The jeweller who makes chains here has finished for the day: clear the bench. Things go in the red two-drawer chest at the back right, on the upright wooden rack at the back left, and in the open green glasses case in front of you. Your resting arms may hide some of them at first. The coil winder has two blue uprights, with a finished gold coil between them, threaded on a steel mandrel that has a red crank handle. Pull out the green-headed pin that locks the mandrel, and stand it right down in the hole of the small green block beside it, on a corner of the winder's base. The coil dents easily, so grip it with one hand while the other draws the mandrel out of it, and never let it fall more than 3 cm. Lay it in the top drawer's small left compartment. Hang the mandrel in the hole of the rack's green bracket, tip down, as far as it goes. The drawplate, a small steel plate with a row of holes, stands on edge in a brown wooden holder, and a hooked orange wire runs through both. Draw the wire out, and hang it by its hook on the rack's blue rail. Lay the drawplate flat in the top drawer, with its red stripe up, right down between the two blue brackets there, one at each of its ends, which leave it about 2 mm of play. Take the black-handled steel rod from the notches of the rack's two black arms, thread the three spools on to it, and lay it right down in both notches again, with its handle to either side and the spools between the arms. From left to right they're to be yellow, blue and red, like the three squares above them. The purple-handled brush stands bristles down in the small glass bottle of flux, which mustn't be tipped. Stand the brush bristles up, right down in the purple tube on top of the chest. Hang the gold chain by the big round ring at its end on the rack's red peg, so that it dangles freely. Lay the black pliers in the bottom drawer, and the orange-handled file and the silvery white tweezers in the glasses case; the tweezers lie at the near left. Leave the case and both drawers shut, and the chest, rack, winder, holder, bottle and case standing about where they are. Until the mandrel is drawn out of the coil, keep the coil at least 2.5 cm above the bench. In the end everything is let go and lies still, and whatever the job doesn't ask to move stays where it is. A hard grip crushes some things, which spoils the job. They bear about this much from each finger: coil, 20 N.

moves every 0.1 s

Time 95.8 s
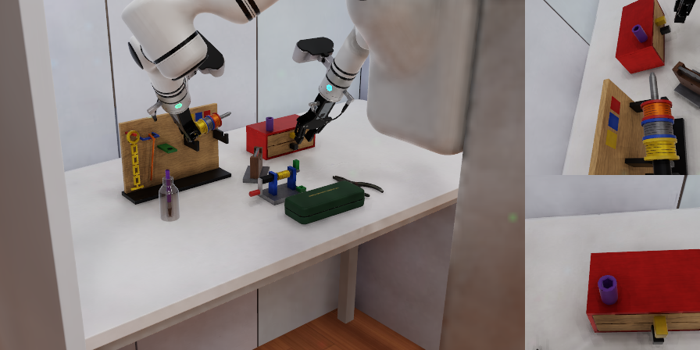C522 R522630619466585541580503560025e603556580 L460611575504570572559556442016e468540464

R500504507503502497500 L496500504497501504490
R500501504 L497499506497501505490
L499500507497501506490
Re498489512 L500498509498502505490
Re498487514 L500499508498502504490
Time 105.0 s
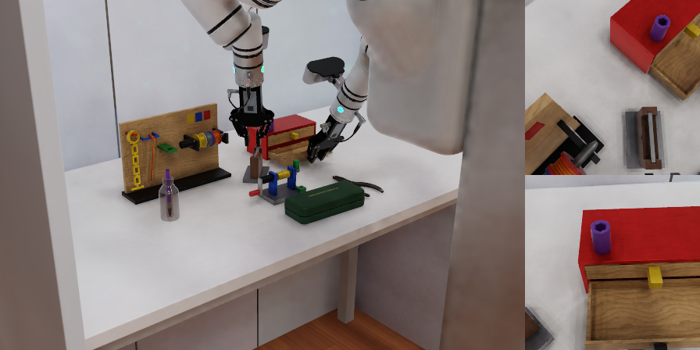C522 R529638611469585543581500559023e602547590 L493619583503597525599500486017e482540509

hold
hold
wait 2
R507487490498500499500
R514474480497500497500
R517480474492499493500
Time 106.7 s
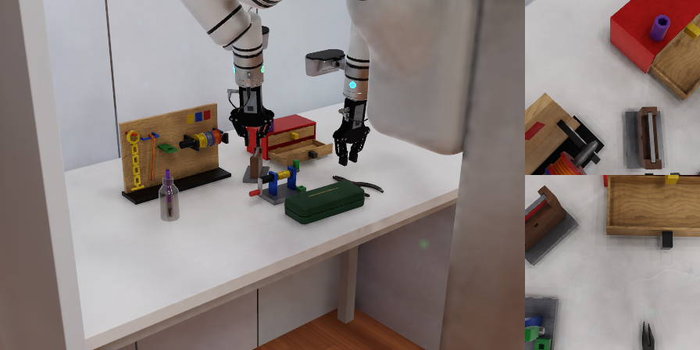C522 R544630584494600507578500563024e598538595 L493619583503597525599500486017e482540509

R504499492497500497500
R503499493497500497500
R502499493497499498500
R503499494497499498500
R503499494497500498500
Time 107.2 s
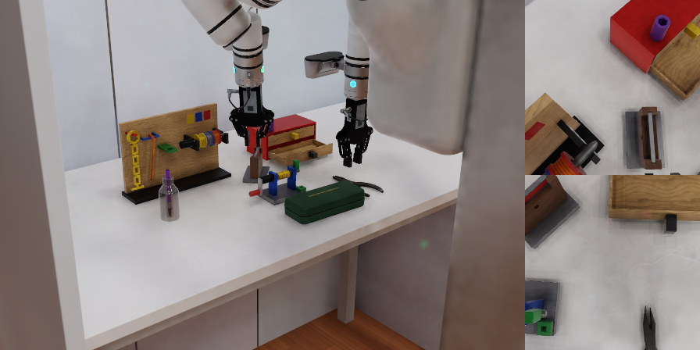C522 R546630581499600502577500564024e597538595 L493619583503597525599500486017e482540509

R502499495
R500500497
hold
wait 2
R494511505499499500500
R489523512
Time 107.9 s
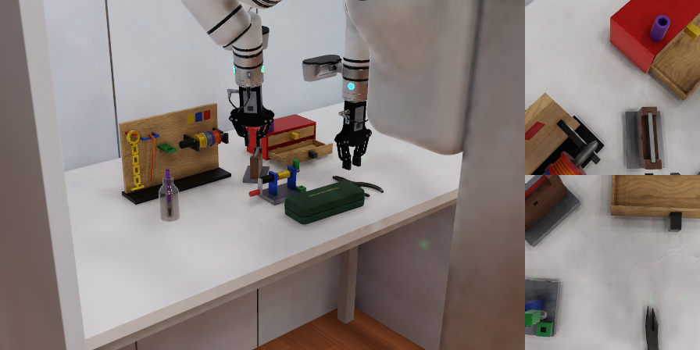C522 R545633583499600500577500564024e596539594 L493619583503597525599500486017e482540509

R491527509
R496525502
R498517498
R500510499
R500505499500499500489
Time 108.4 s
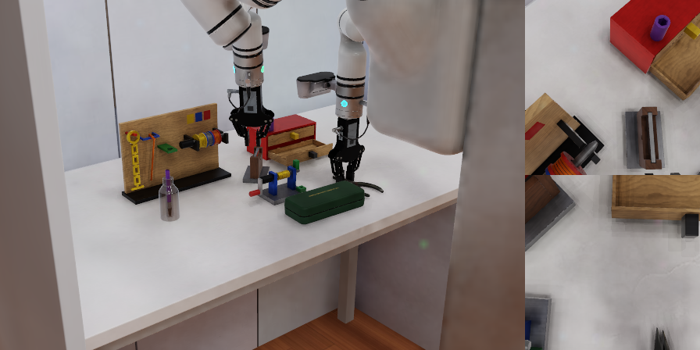C522 R543641584499600500577501564022e593542591 L493619583503597525599500486017e482540509

R501504500500499499489
R500502500500500500479
R500501499500500500485
R501501500500500500487
R501500500500500500487
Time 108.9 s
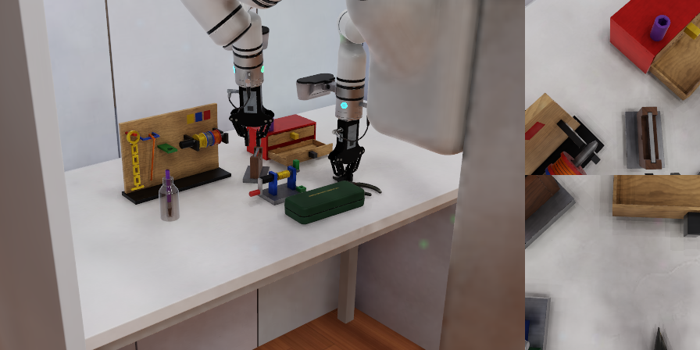C522 R543642584499600500577501564014e593542591 L493619583503597525599500486017e482540509

R501500500500500500487
R498487505501504500490
R496474510501509500490
R490477518502514502490
R490489522502518502490
R490494522502519501490
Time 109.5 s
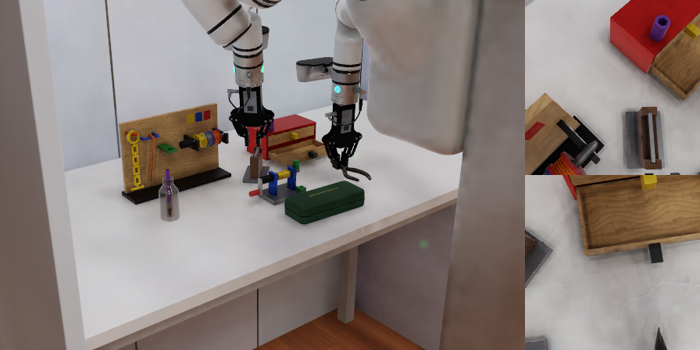C522 R540635591498600502589500545014e593539593 L493619583503597525599500486017e482540509

R489494522502519501490
R489494519501519502490
R490494518501519502490
R491494517502519503490
R491495516502519503490
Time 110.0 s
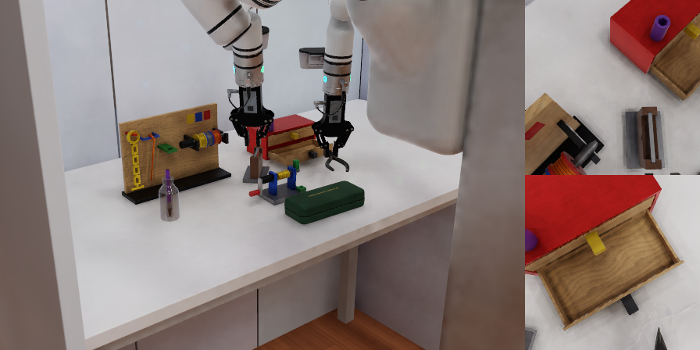C522 R536632601497600506599503511014e590538593 L493619583503597525599500486017e482540509

R492495516501518503490
R492494517501519502490
R491494515501519503490
R491494515501518503490
R492495515501518503490
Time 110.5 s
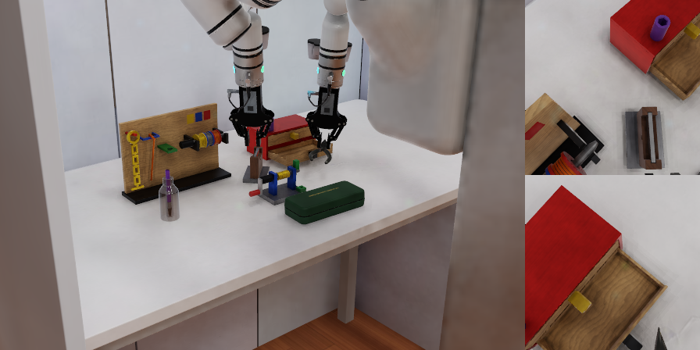C522 R533630609495599509597507476014e588537592 L493619583503597525599500486017e482540509

R492495516501519503490
R492495514501519504490
R492494514501519504490
R493494514500518504490
R494494514501518503490
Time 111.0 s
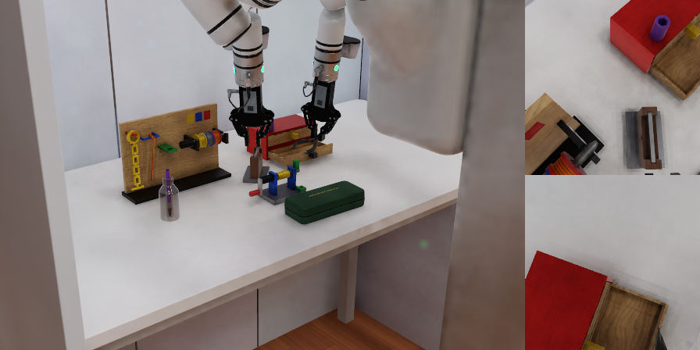C522 R530627616493599512582512444014e586535592 L493619583503597525599500486017e482540509

R494494513501519504490
R494494511500518504490
R497497507500510502490
R497497506501509502490
R496496506500512503490
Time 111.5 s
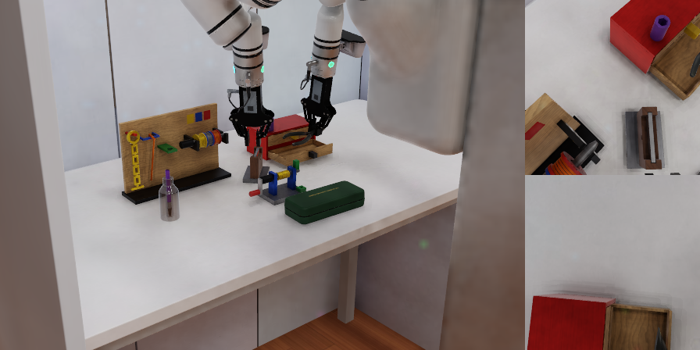C522 R529626621492599515565516425014e585535592 L493619583503597525599500486017e482540509

R497496506500511503490
R498496506500511503490e500504498
R498496507501511503490
R500498506500512502490
R498498503500508502490
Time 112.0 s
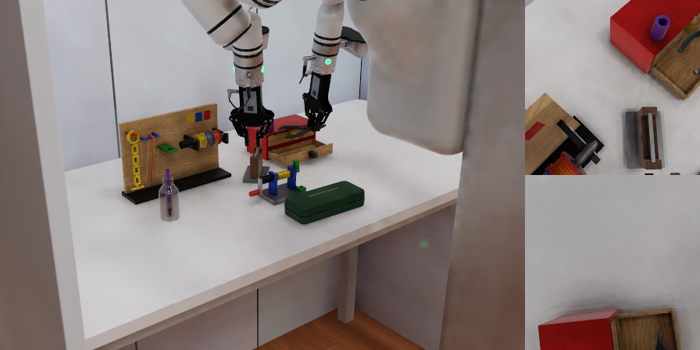C522 R529624624491598517547519414014e585536591 L493619583503597525599500486017e482540509

R498498502500503501490
R498499500
hold
R498499499
R498499499
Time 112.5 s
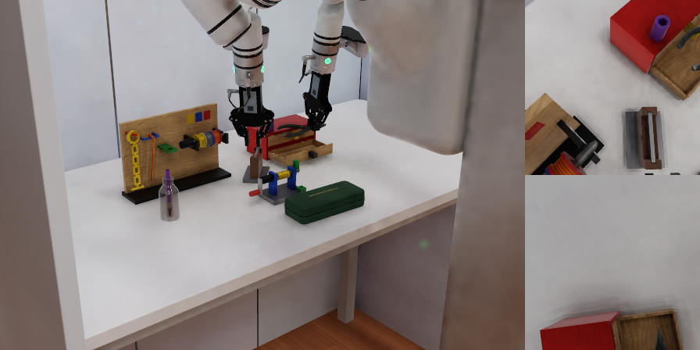C522 R528624624491598517546519413014e585536591 L493619583503597525599500486017e482540509

hold
hold
hold
R500508500501500500490
R500516500502499499490
R502520499
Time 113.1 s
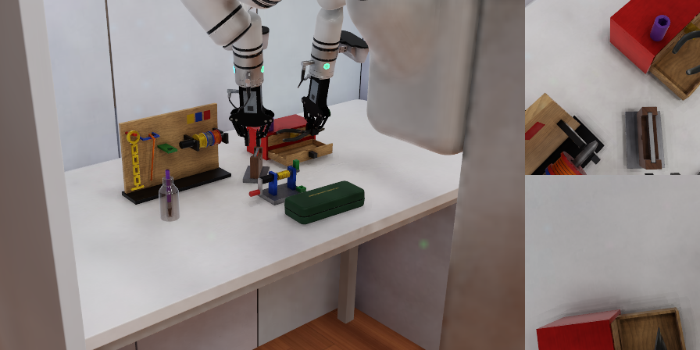C522 R528628624491598518546520414014e584537590 L493619583503597525599500486017e482540509

R501517499
R500512500501499499490
R500507500
R500506500
R501507501501499499490
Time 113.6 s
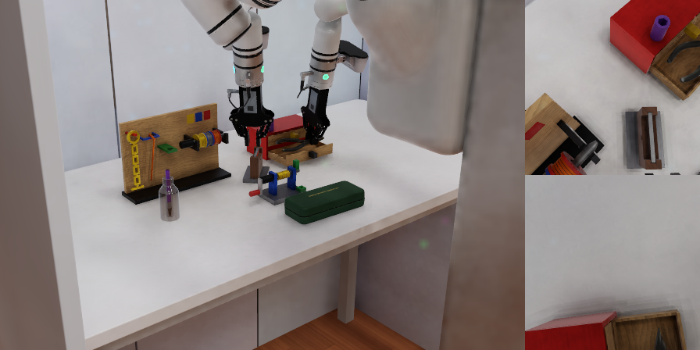C522 R528633624492598519547521414014e582538588 L493619583503597525599500486017e482540509

R501507501
R500507500
R500507500501499500490
R501507501
R502504501
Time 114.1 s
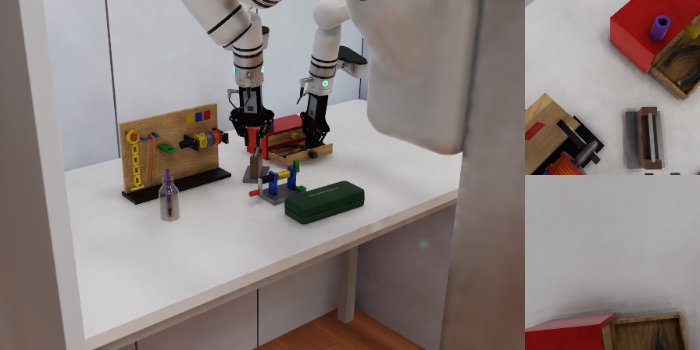C522 R528636624492598520548521415014e581539587 L493619583503597525599500486017e482540509

R502502500
hold
R502501501
R502500501
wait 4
R501500500501500499514
R500500500501500499507
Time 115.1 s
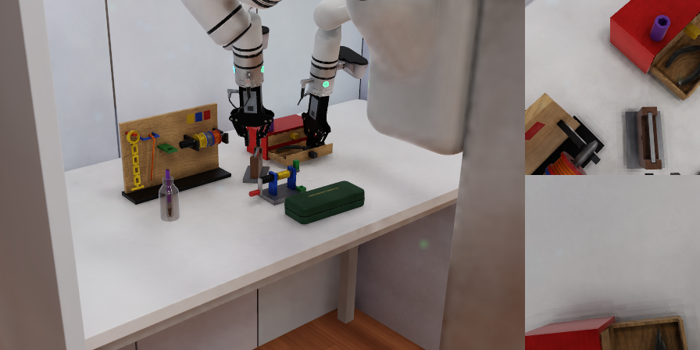C522 R528636624493598521548522415018e581539587 L493619583503597525599500486017e482540509

R499500500500500500505
hold
hold
hold
R500485500
R500470500
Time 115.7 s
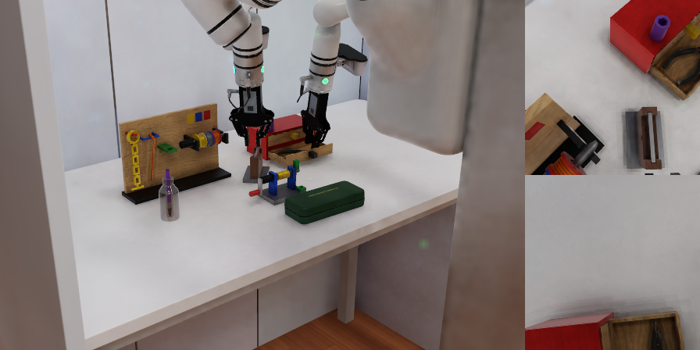C522 R528632623492598520548521415021e582539587 L493619583503597525599500486017e482540509

R501469501502495499500
R504476500503490499500
R504490496504485498500
R506500496505482498500
R505505493505481498479
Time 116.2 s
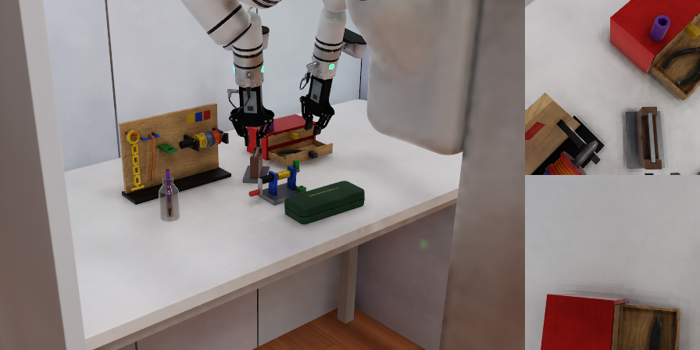C522 R528625621490597524565525428021e588538591 L493619583503597525599500486017e482540509

R505505494505482498479
R504505494505482497489
R503505494505481497500
R503505494505481497500
R504505494506482497500
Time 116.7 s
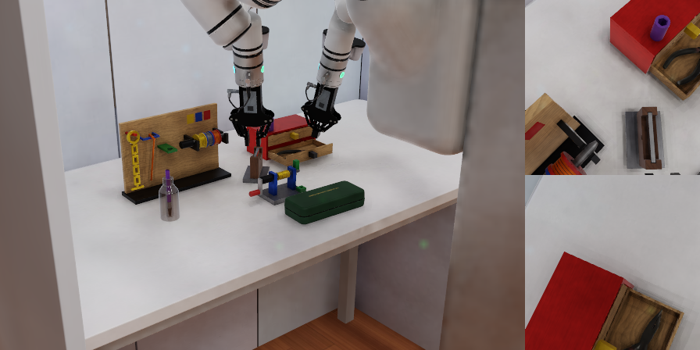C522 R529627618485595528587526457000e594540592 L493619583503597525599500486017e482540509

R504505494506482497500
R503505494506481497500
R504505494506481497500
R504505494507482497500
R503505494507482497500e508506498
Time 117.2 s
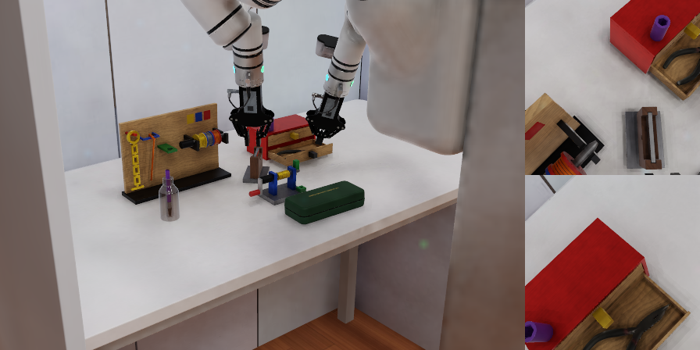C522 R531630614480592533597523495000e599541593 L493619583503597525599500486017e482540509

R503505493507482496500e507506498
R503506492507482496500
R502506491507482496500
R502505492507482496500
R503504493507482495500
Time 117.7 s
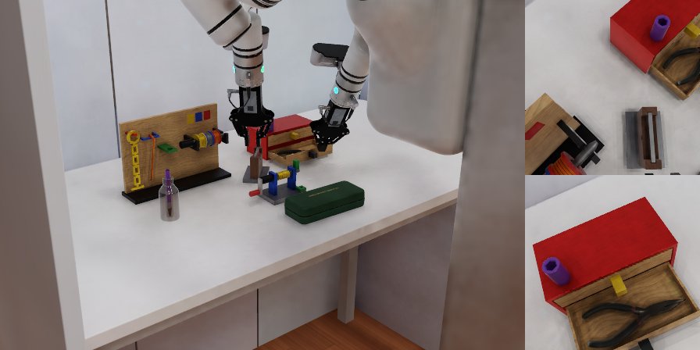C522 R532633609475590537594514530000e601543593 L493619583503597525599500486017e482540509

R502502496504490497500
R501502498504491498500
R501503497506488497500
R502503495505489497500
R502503495505489497500
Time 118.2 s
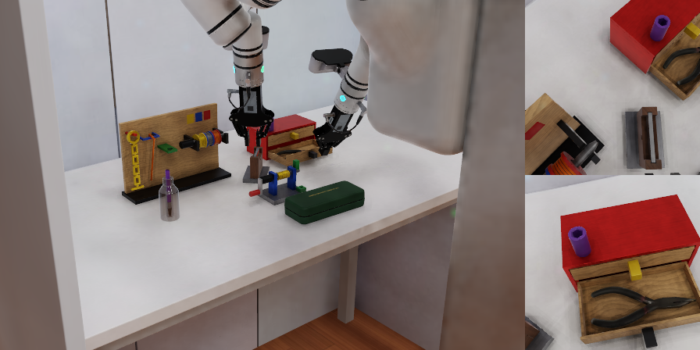C522 R532634607473588539587506548000e601542593 L493619583503597525599500486017e482540509

R501503495505488497500
R502503495505488497500
R501502498503493499500
hold
hold
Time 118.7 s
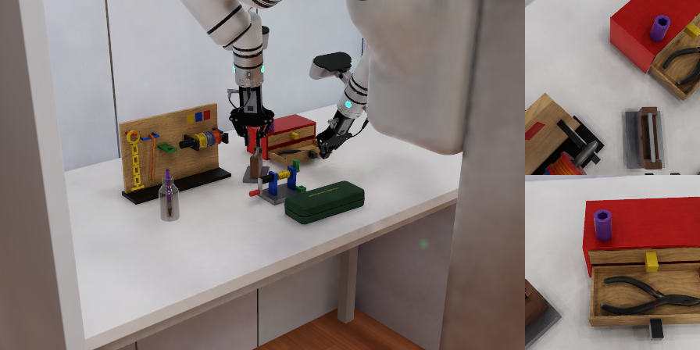C522 R533635606470587540581501559000e602542593 L493619583503597525599500486017e482540509

hold
hold
R496507506
R492515511
R487511515
R484504515
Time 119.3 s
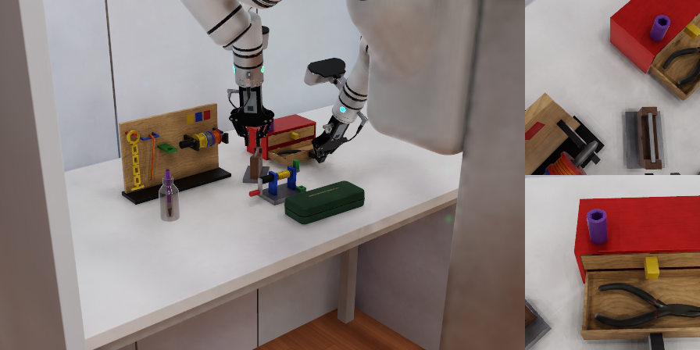C522 R530639611471587540581500559000e599543592 L493619583503597525599500486017e482540509

R481499519
R482498519
R485498515
R490499508
R492499506
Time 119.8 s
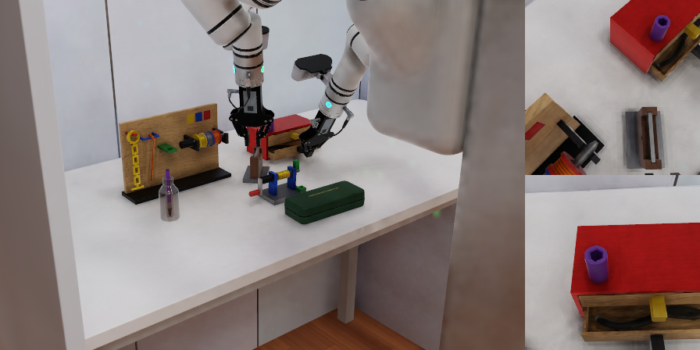C522 R524639619470587540581500559000e594540592 L493619583503597525599500486017e482540509

R492499506
R491499507
R492499505
R493499504
R493499504
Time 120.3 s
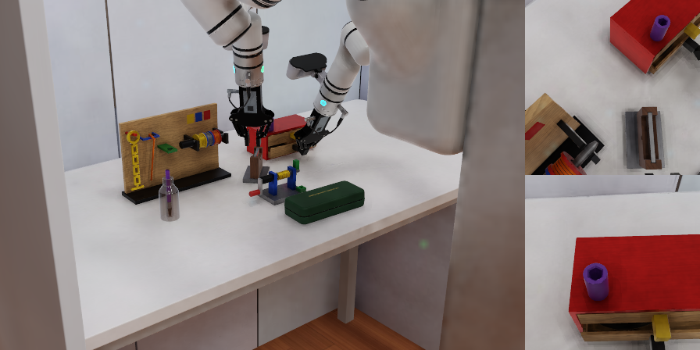C522 R522639622471587540581500559000e592540592 L493619583503597525599500486017e482540509

R493499504
R493499504
R495499502
R496499500
R497499499
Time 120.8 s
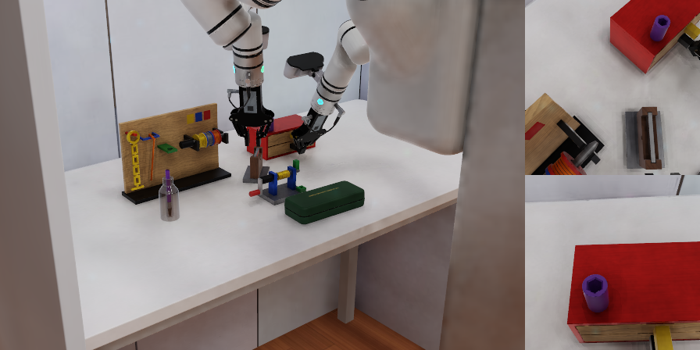C522 R521639624471587540581500559000e591539592 L493619583503597525599500486017e482540509

R497499499
R497499499
R497499499
R498499499
R498499499
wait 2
R506487490500500500524
R513475481500500500524
R510464494499501498519
R503457513498503496500
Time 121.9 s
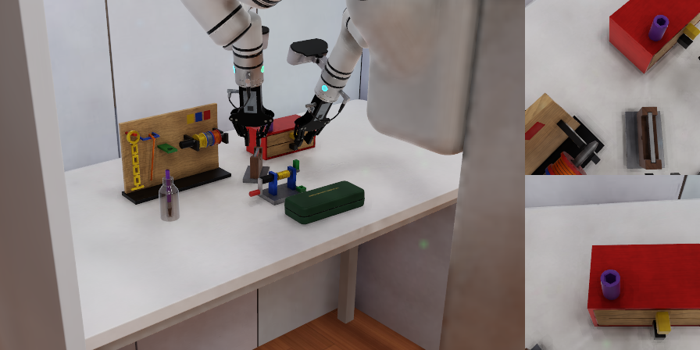C522 R521628619471588538581501559023e594535596 L493619583503597525599500486017e482540509

R497470514499503498500
R501491505e499497501
R506503500
R505503500
R504503500
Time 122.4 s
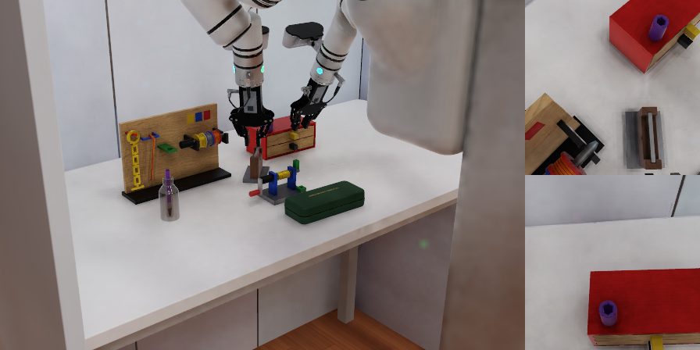C522 R520622621472588538581501558023e593531597 L493619583503597525599500486017e482540509

R504502500
R504502500
R503501500
hold
hold
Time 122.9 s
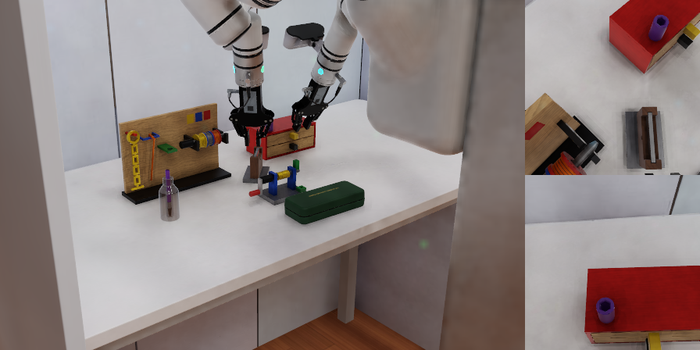C522 R521623621472588538582501558023e593531597 L493619583503597525599500486017e482540509

hold
R496508505
R492515511
R492517509
R492515504
R494511502
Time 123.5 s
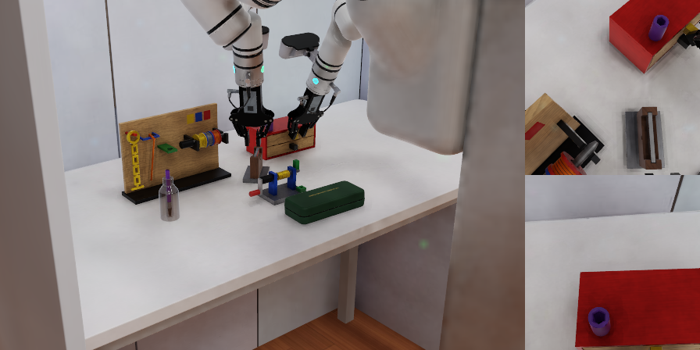C522 R519629626473588538582500557023e590534595 L493619583503597525599500486017e482540509

R496507501
R497504500500500500487
R497503500500500500487
R497501499500499500480
R499500500500499500487
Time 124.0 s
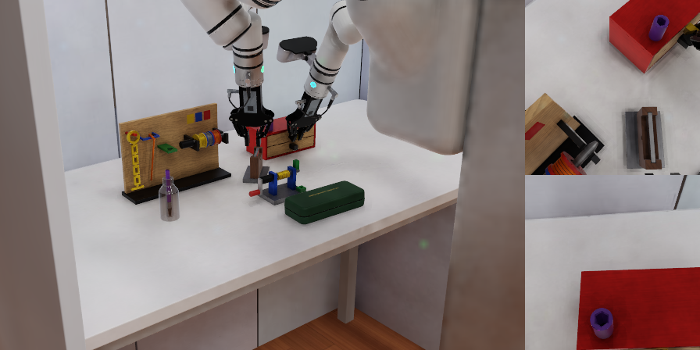C522 R518631626473588538582500557012e589535594 L493619583503597525599500486017e482540509

R499500500500500500489
R499500500500500500489
R499500500500500500489
R506500490
R513500481
R516500479
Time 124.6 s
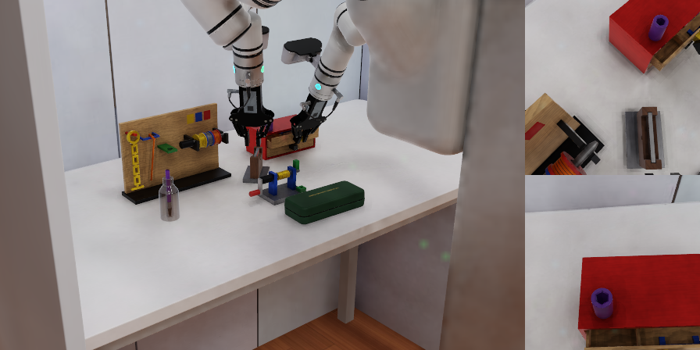C522 R521631621473588538582500557012e591536594 L493619583503597525599500486017e482540509

R513500483
R511500486
R506500492
R505500493e506506498
R505500492e507507498
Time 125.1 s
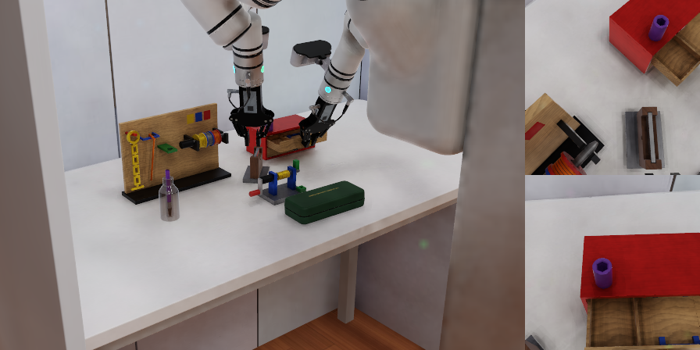C522 R525631615473588538582500557012e595537595 L493619583503597525599500486017e482540509

R506500493
R505500494
R504500494
R504500494
R504500494
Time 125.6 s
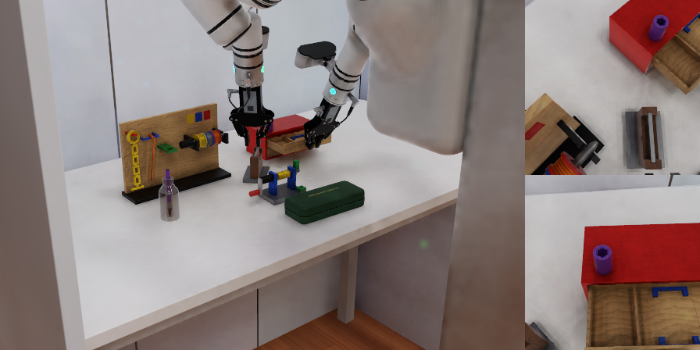C522 R527631612473588538582500557012e597539594 L493619583503597525599500486017e482540509

R503500496
R502500498
hold
hold
hold
L502509511
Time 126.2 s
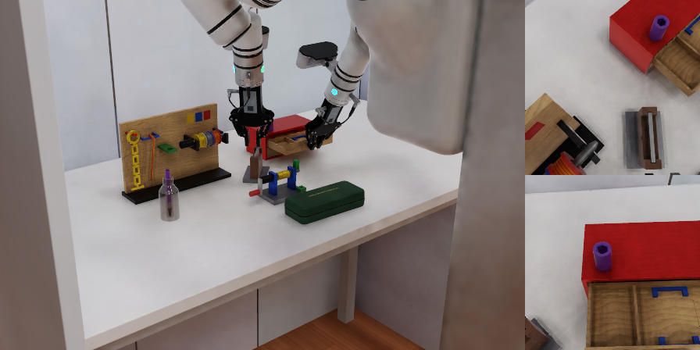C522 R528631612473588538582500558012e598539594 L493620583503597525599500486017e482540510

L503518522
L506521522
L507520515
L505515507
L504508504
